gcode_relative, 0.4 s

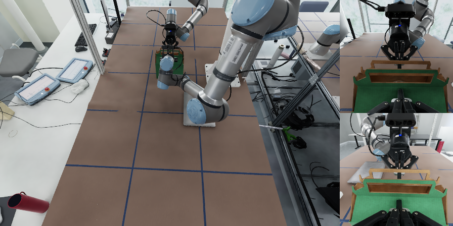R 422 -49 188, 2 85 -53, 100 -2 0, 0. L 425 33 190, -2 -85 -53, -100 2 0, 0. Camera 378 1109 1013, 2 -58 -82, -100 -4 -1

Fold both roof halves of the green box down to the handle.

T1 G91 G1 X-0.2 Y4.1 Z-4.2 A0.0 B0.0 C0.0 S0.3
T2 G91 G1 X-0.2 Y-3.4 Z-4.0 A0.0 B0.0 C0.0 S0.0
